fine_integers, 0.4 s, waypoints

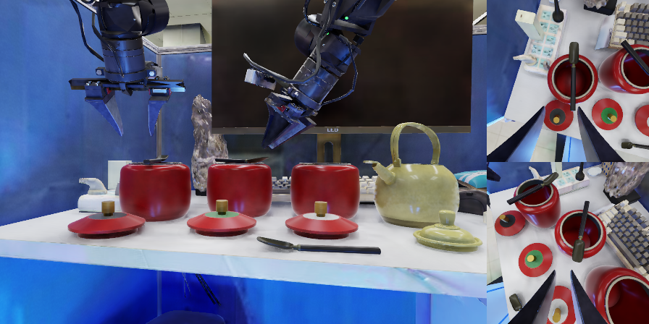R 497 -47 135, 37 53 -76, 83 -56 1, 23. L 484 179 155, 49 4 -87, 7 -100 0, 50. Camera -37 -8 116, 100 1 -3, 1 -100 1
49691,-4692,13529,-23691,-12706,-8779,2288,48430,17880,15522,-30169,-1072,-7890,4985

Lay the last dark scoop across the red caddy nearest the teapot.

44202,-6991,11076,-22538,-14918,-7711,2390,46729,18195,15841,-30172,-1050,-7907,4948
